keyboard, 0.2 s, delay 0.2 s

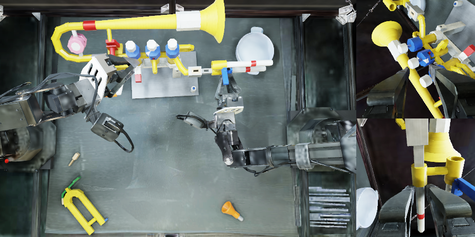R 134 643 170, -9 3 99, 2 -100 4, 13. L -90 547 153, 69 57 45, -47 82 -31, 29. Camera 857, 2 100 8, 100 -2 0

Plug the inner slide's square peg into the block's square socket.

R> a5 x13
